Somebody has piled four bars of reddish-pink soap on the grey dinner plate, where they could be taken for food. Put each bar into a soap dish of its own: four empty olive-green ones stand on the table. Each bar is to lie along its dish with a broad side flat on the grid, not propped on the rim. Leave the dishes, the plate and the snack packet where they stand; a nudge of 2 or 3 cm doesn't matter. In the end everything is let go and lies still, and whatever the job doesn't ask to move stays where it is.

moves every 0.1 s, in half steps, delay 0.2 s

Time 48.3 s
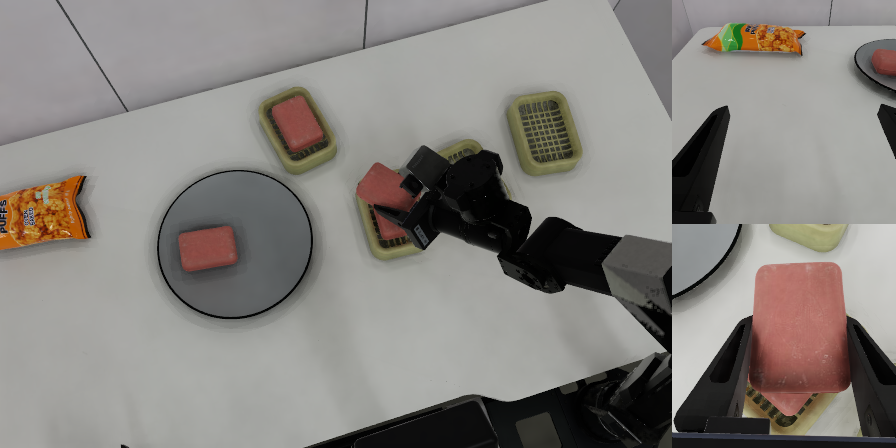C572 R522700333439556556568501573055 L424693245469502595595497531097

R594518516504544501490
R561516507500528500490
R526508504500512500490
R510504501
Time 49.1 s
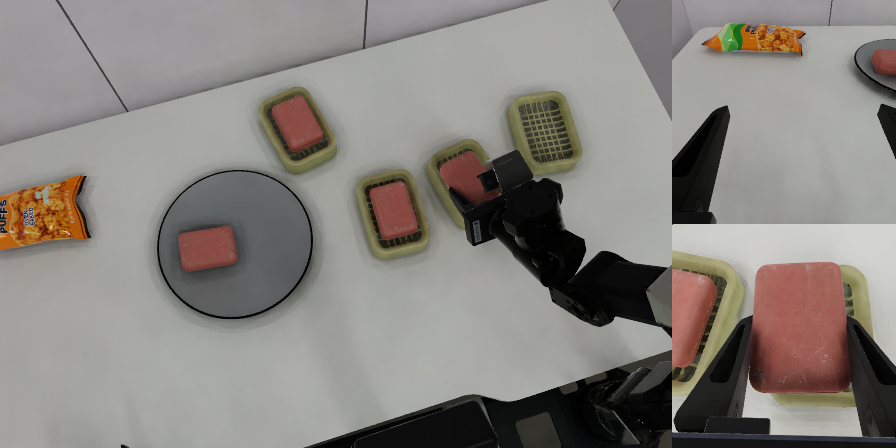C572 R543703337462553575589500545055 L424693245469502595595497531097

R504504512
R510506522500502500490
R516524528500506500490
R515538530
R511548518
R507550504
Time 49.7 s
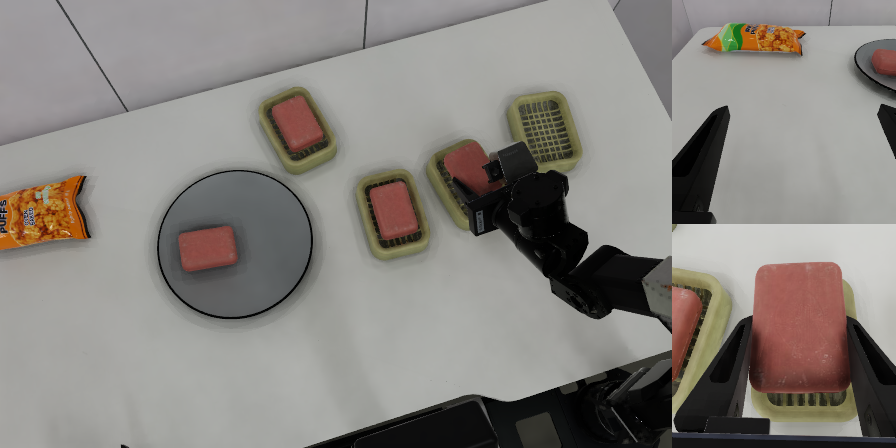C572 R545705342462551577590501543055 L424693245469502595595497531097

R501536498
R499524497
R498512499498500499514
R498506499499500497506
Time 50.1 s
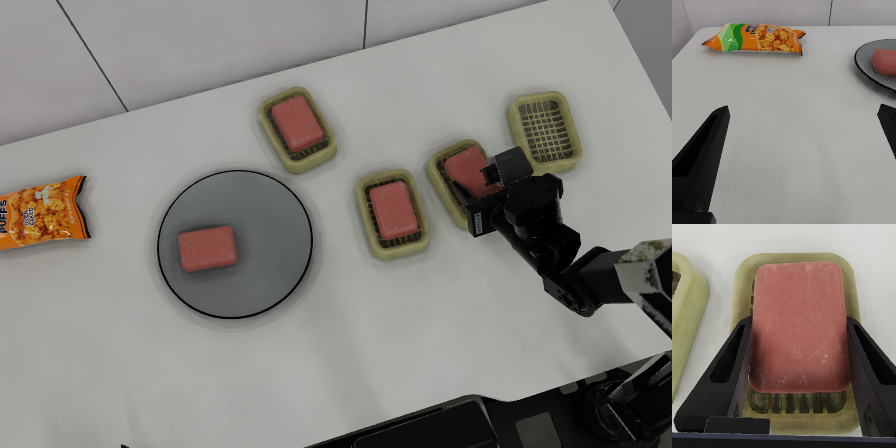C572 R547712343464553577590500543055 L424693245469502595595497531097

R498504499
R499506497
R499506497
R499508496
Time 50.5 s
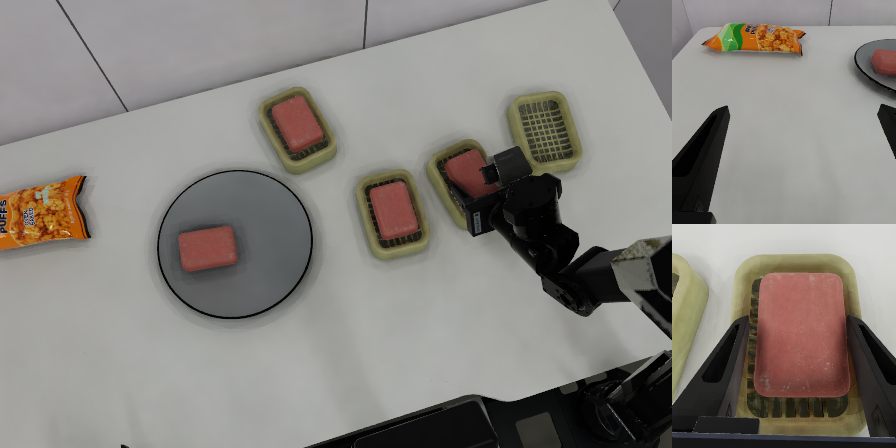C572 R546712343464552577591500542061 L424693245469502595595497531097

R499508496
R499508496
R499506497
R499506497
R499508496
R499508496
R499506497
R499506497
R499508496
R499508496
R499508496
R499506497
R499506497
R499504497
R499498497
R499490496
R499466497
R499448497
R473434493501486503518
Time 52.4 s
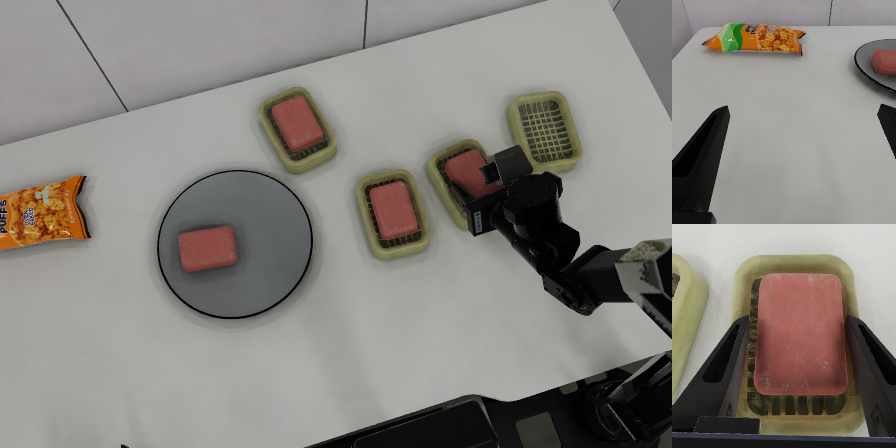C572 R547710343464554576591500542061 L424693245469502595595497531097

R447432487501474504518
R405460475501458504511
R378486468501450504500
R359514460497444501500
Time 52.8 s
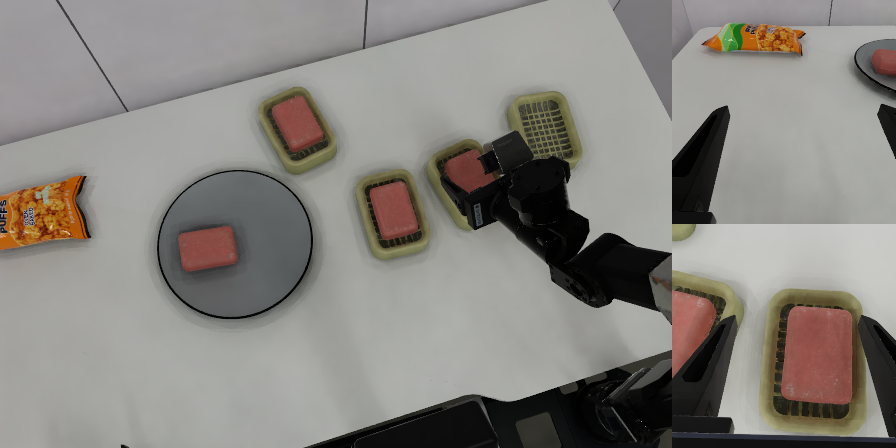C572 R537697341451551571583502556078 L424693245469502595595497531097

R356526459497442501500
R351524460499442504500
R353526460499442504500
R353526460499442502500
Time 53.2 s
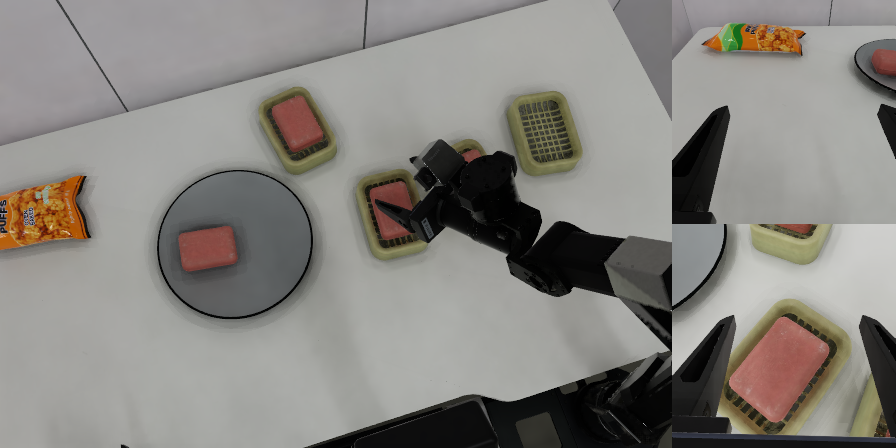C572 R510699333426549546555504583078 L424693245469502595595497531097

R355526461497442501500
R356528459497442501500
R356528459499442502500
R363528461499446502500
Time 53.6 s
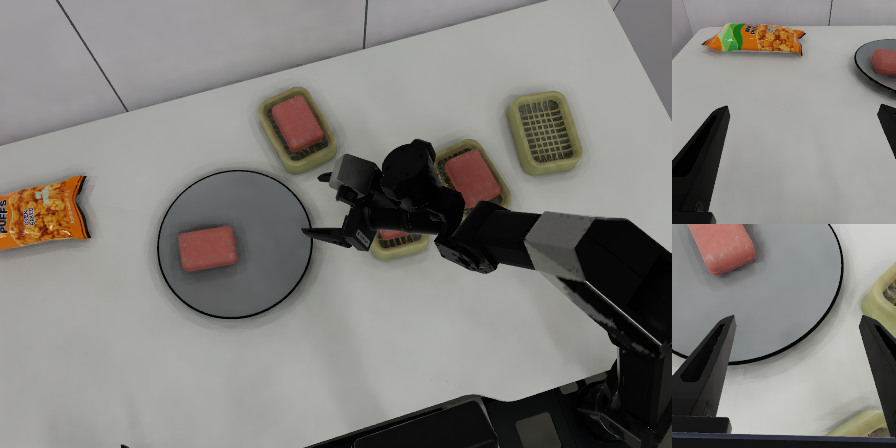C572 R482702326412547513517504598078 L424693245469502595595497531097

R369526463497450501500
R406522473497464501500
R435516481497476501500
R470512490498488499500
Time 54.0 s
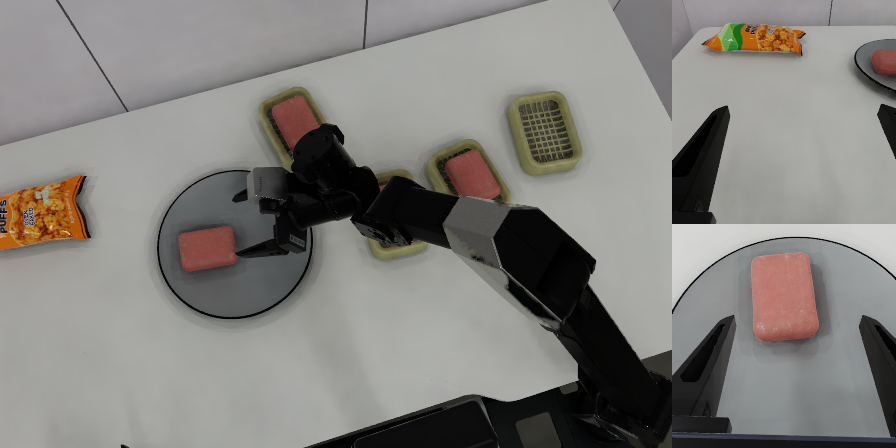C572 R458705319412545484484504599078 L424693245469502595595497531097

R487504496
R499504496
R499504496
R500506494
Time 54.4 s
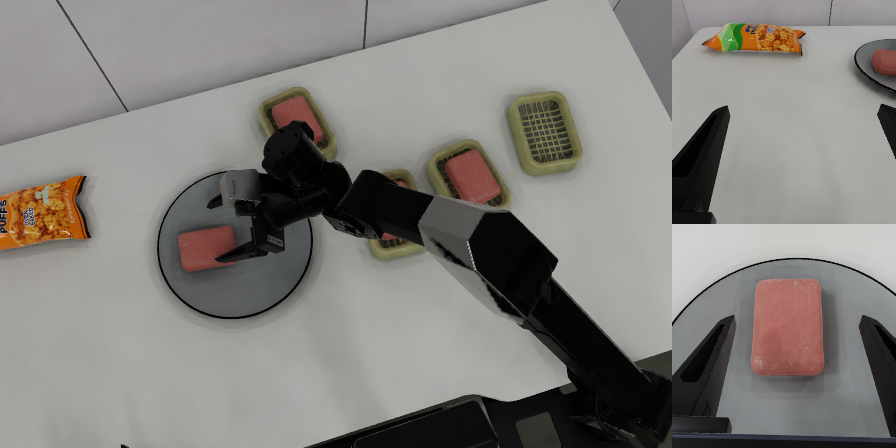C572 R455706319413544480480505598078 L424693245469502595595497531097

R500506494
R500506494
R499506496
R499508496
R500508494
R502506494
R500506494
R500506494
R500506494
R499506496
R493520489
R487534483501500496500
R482550479
R482566479
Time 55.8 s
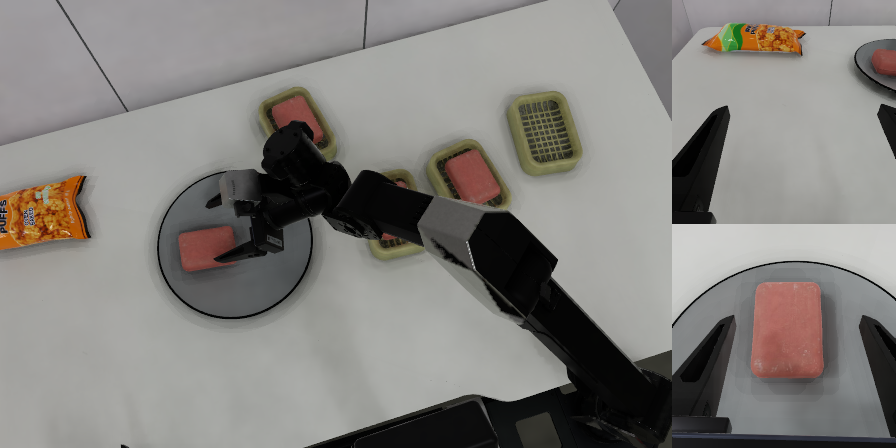C572 R454707318412544480480503598078 L424693245469502595595497531097

R487556487
R492542491
R496522494499500497460
R498510493498498499460
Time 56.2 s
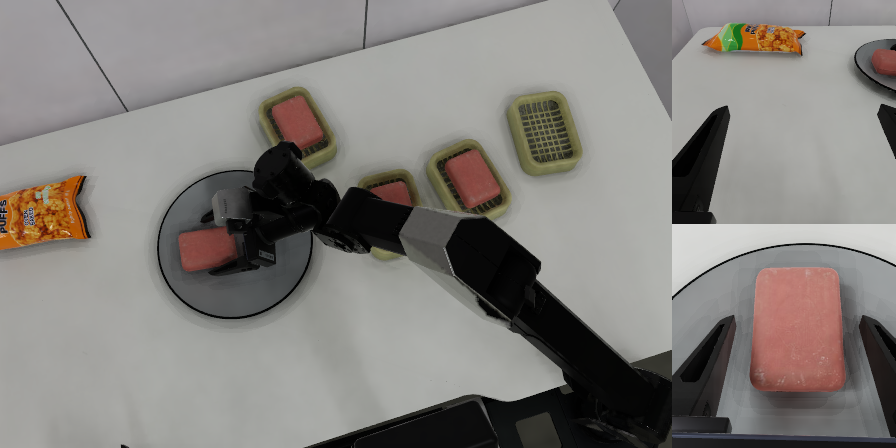C572 R451716316413545480479504598078 L424693245469502595595497531097

R500506494498498499473
R501506496499500497484
R501506496499500497484
R499508496499500497484
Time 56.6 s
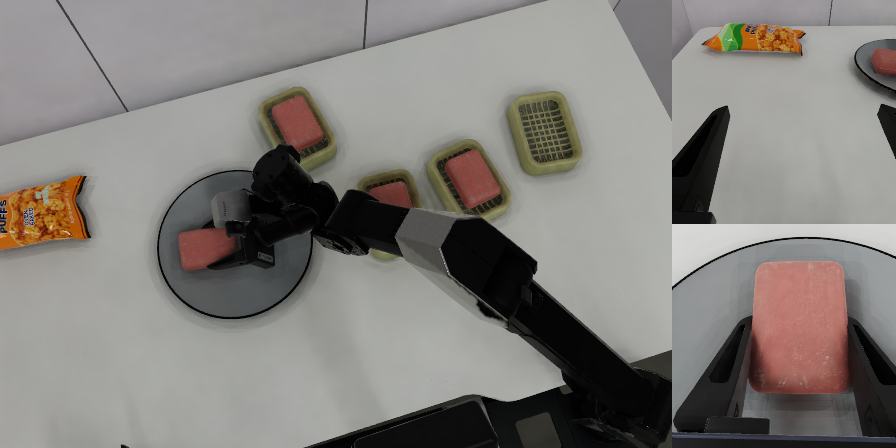C572 R451716316413545480479503598055 L424693245469502595595497531097

R499506496
R502506494
R502508494
R500506494
R499508496
R499508496
R500506494
R500506494
R500506494
R499508496
R499508496
R500508494
R500506494
R500496494
R500486494
R503458497
R505428497500504500490
R545416517501522503490
R586424532501536503490
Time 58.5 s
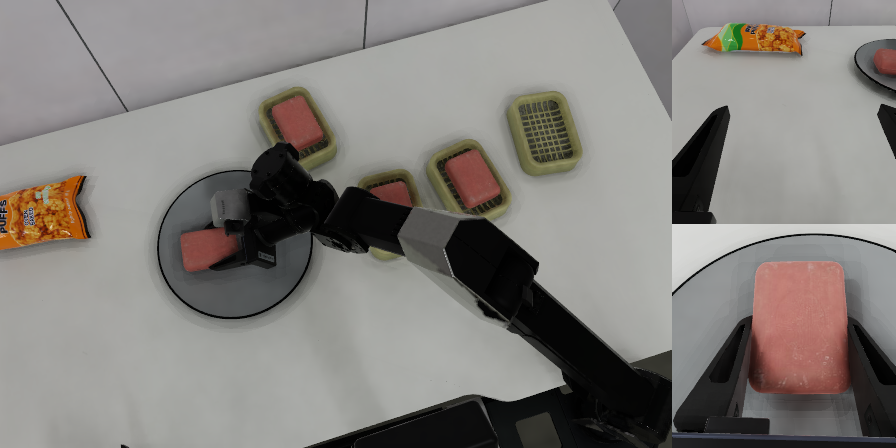C572 R452712316414548480481506598055 L424693245469502595595497531097

R625454543501546498490
R639478552501550498490
R644492549499550497490
R642494549499548496490
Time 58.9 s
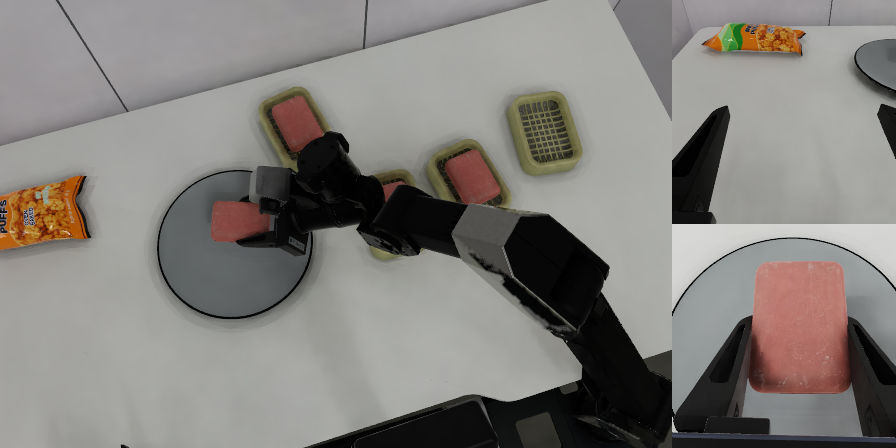C572 R471702324412547507510504599055 L424693245469502595595497531097

R641490551499548496490
R639486550501550498490
R641488551501550498490
R639490550501550498490
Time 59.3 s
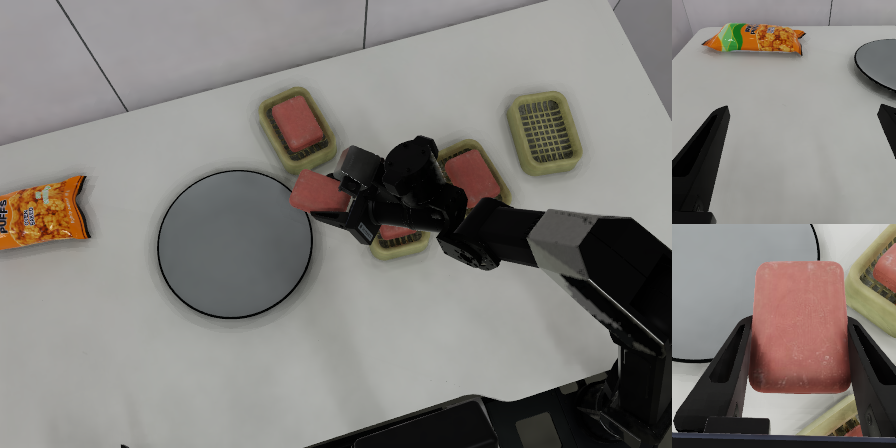C572 R498702334421550536544504590055 L424693245469502595595497531097

R641490552501550498490
R641490551501550498490
R641492551501552498490
R641496551501552498490
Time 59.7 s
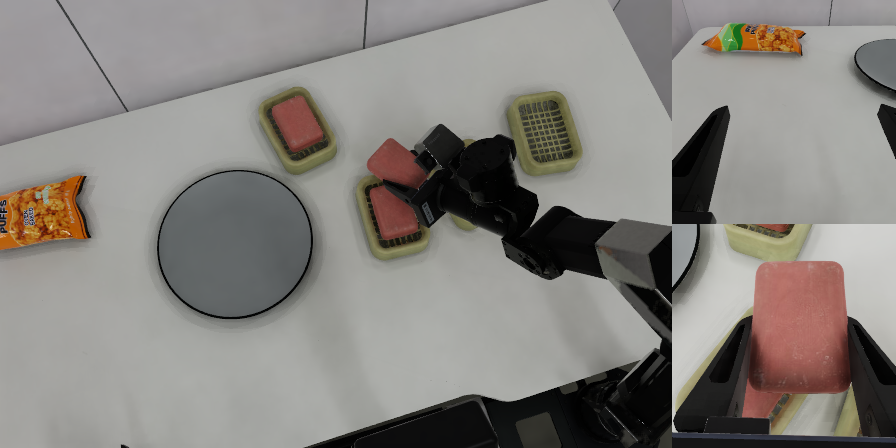C572 R525701343439552560571503570055 L424693245469502595595497531097

R641502552501550498490
R641506552501550498490
R634510548501550498490
R627512544501546498490
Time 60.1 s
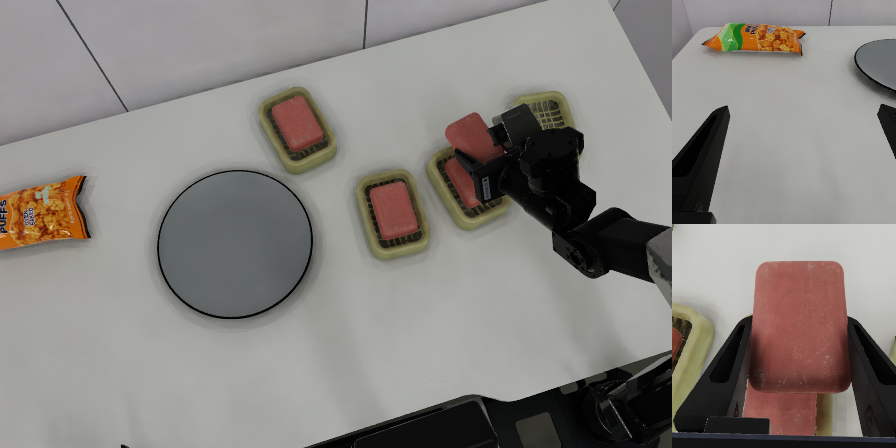C572 R552701353464553577591501542055 L424693245469502595595497531097

R591508532501532498490
R562508522498522499490
R526504511500510500490
R511500506
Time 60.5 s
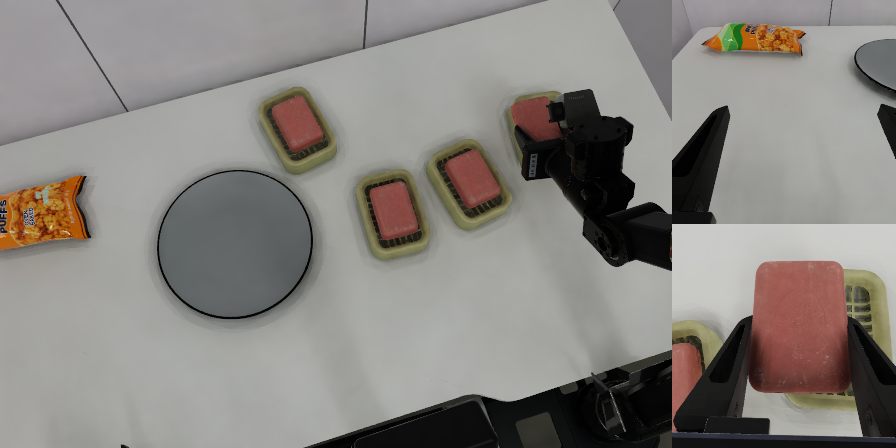C572 R571703360483553583598500520055 L424693245469502595595497531097

hold
hold
hold
R510504508
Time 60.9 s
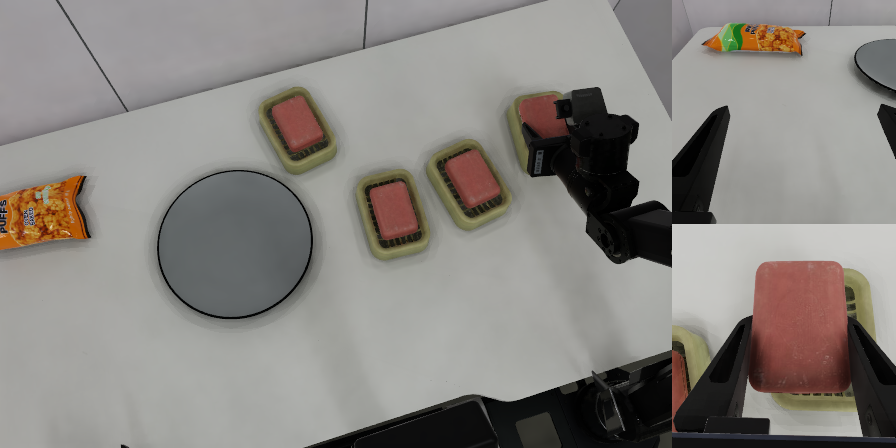C572 R572703360485553583598500518055 L424693245469502595595497531097

R520506515500502500490
R527524519
R527538521498504499490
R517548512
R508548502
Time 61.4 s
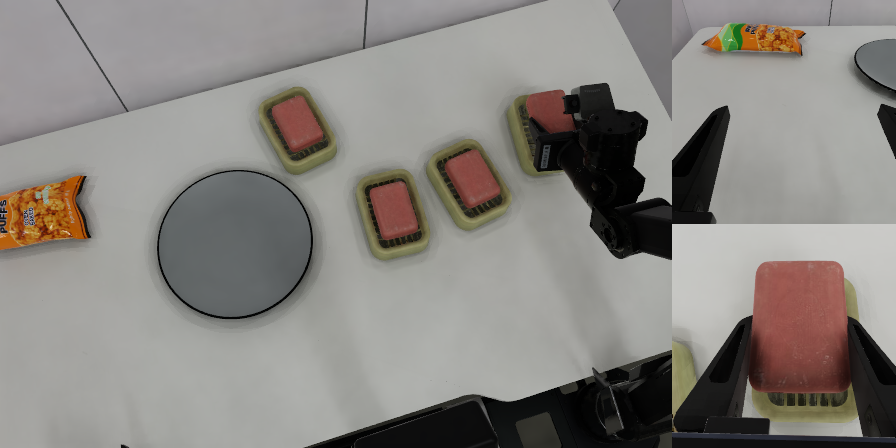C572 R576705364486552584599500516055 L424693245469502595595497531097

R501532498
R501520498
R500508500
R500504500
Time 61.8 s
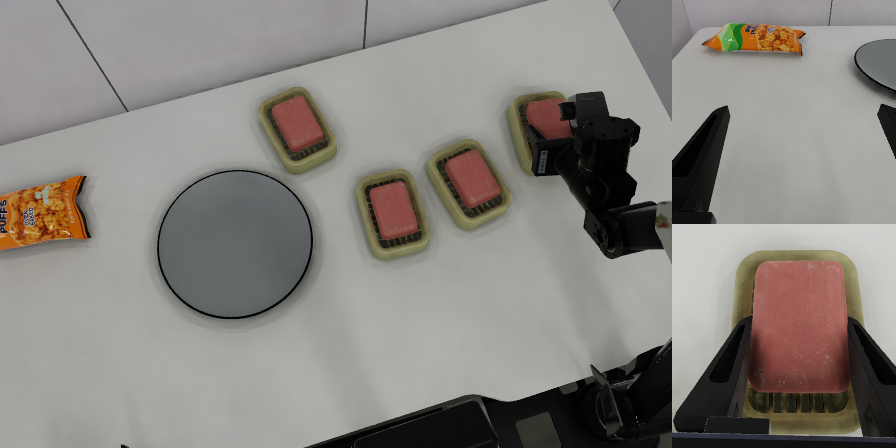C572 R577713364487554584599500515055 L424693245469502595595497531097

hold
hold
R500502500500500500514
R500502500500500500505
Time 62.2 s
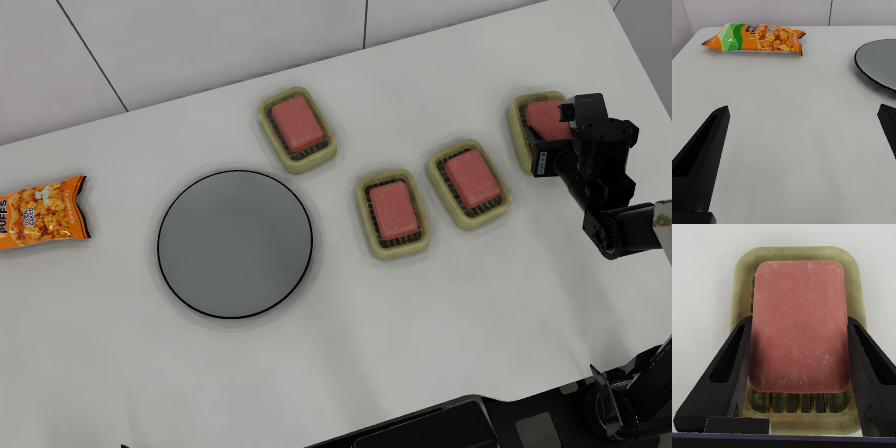C572 R577713364487554583599500515055 L424693245469502595595497531097

hold
R501504498
R501504498
hold
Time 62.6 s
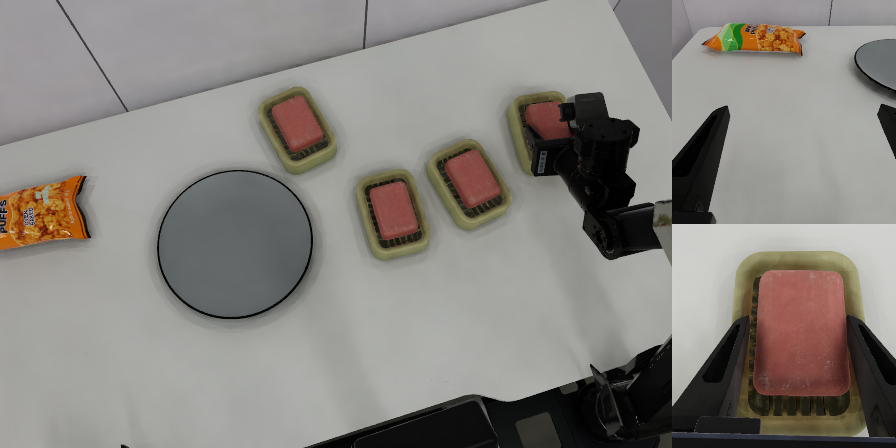C572 R577713364487553584599500515060 L424693245469502595595497531097

R501504498
R501496498
R500486500
R500458500
R500438500
R504420482504500501537
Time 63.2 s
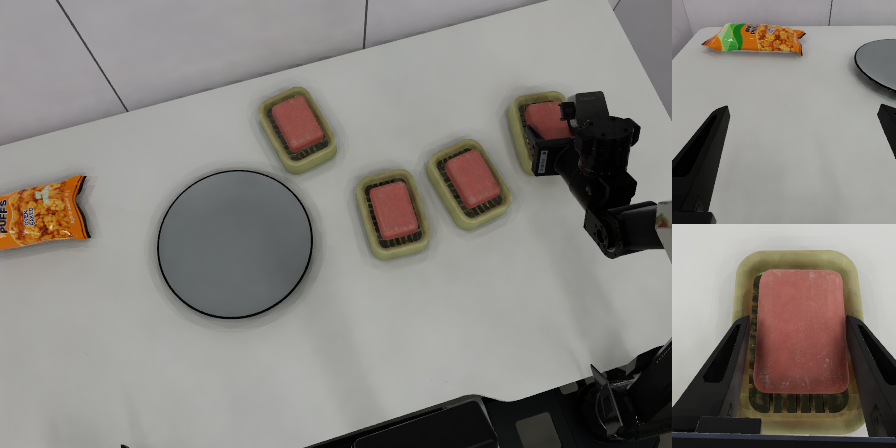C572 R577711364488555583599500515060 L424693245469502595595497531097

R508416463504500501537
R511440455504500501524
R509462461504500501506
R504490476
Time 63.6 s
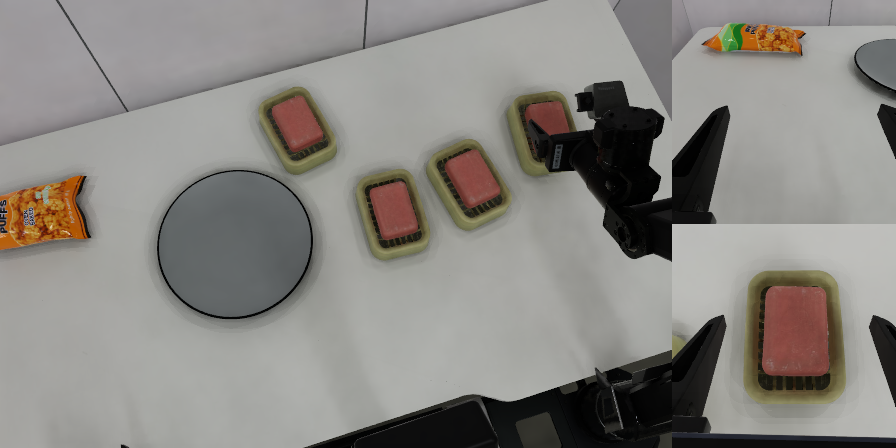C572 R578696359487552584599500515096 L424693245469502595595497531097

R502502488
R499504497
R499504497
R499504497
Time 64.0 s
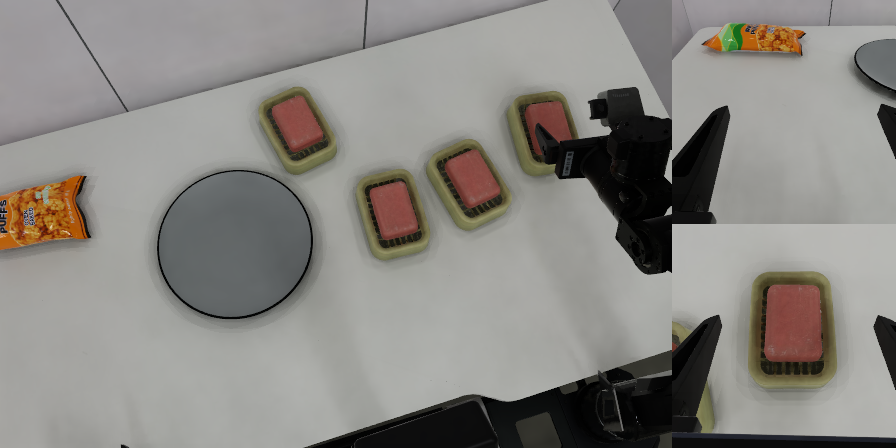C572 R579695356487552585599500515096 L424693245469502595595497531097

hold
R499504497
R499504497
hold
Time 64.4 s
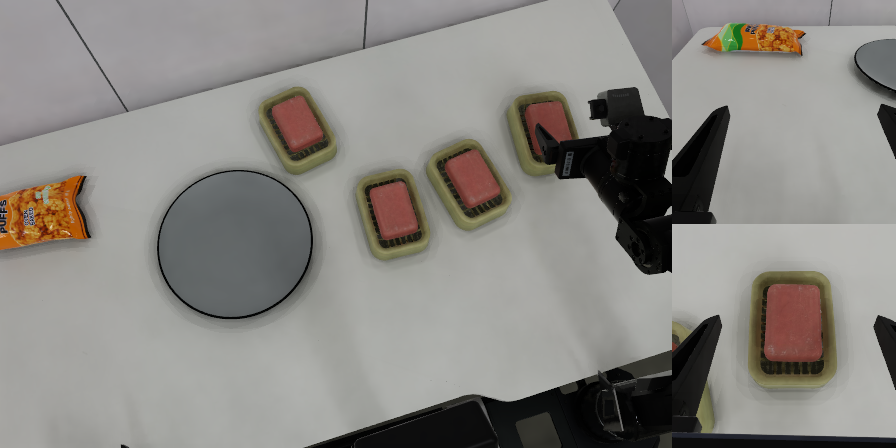C572 R579695356487552585599500515096 L424693245469502595595497531097

hold
hold
hold
hold
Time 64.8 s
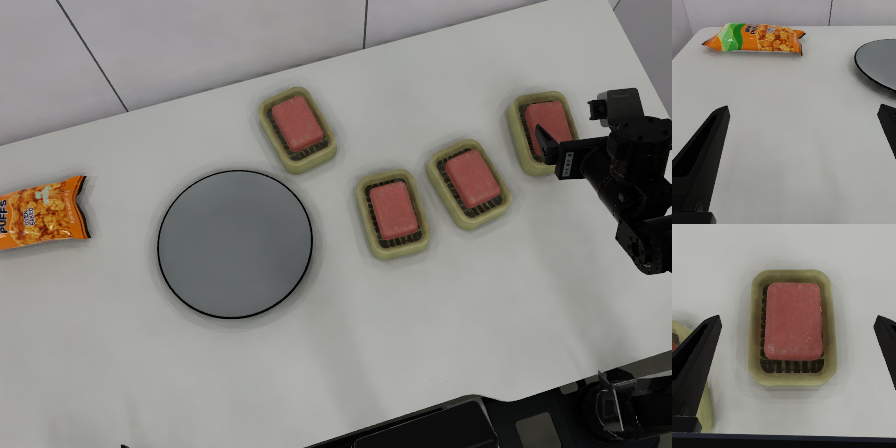C572 R579695356487552584599500515096 L424693245469502595595497531097

hold
hold
hold
hold
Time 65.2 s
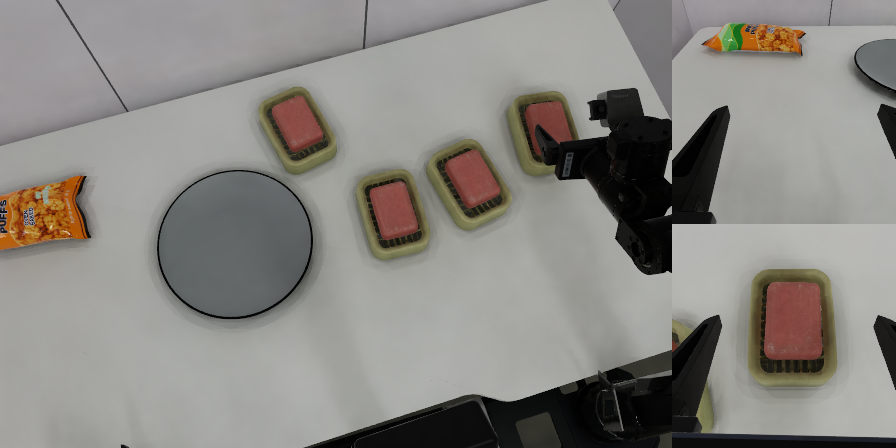C572 R579695356487552584599500515096 L424693245469502595595497531097

done
